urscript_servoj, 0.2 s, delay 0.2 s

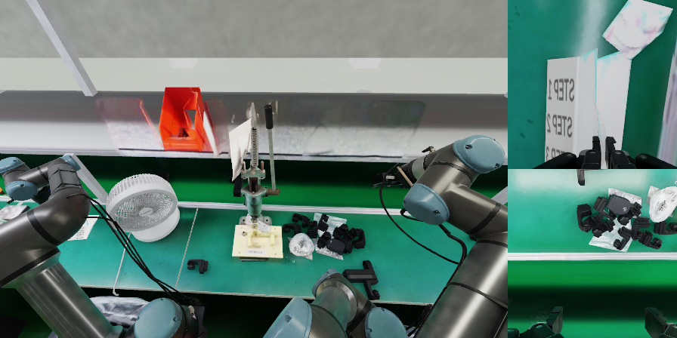R joints 44 -127 111 -95 -69 -42, 375 -387 425, 49 1 -87, 0 100 1, 88. L joints 138 -44 57 -103 -90 130, 422 1003 118, 0 0 -100, 99 14 0, 9. Camera -102 28 963, 70 5 -71, 5 -100 -2
servoj([0.7668, -2.2181, 1.9432, -1.6628, -1.2077, -0.7294]) # right
rq_move(0) # right
servoj([2.4164, -0.7735, 0.9927, -1.7921, -1.5693, 2.2734]) # left
rq_move(230) # left

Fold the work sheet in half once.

servoj([2.4091, -0.7527, 0.9827, -1.8023, -1.5683, 2.2676]) # left
rq_move(254) # left
